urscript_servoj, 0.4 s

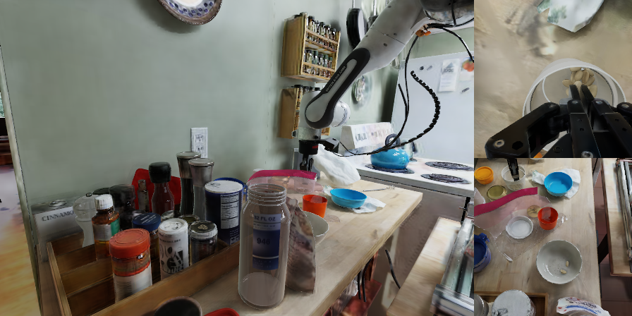R joints -12 18 8 -129 -3 148 -20, 537 -38 45, 0 1 -100, -31 95 1, 7. Camera 64 763 315, 73 -65 -20, -67 -75 2
servoj([-0.2107, 0.3101, 0.1380, -2.2589, -0.0591, 2.5749, -0.3510])
rq_move(235)

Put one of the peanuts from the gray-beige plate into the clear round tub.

servoj([-0.2035, 0.3473, 0.1281, -2.2293, -0.0796, 2.5896, -0.3411])
rq_move(255)
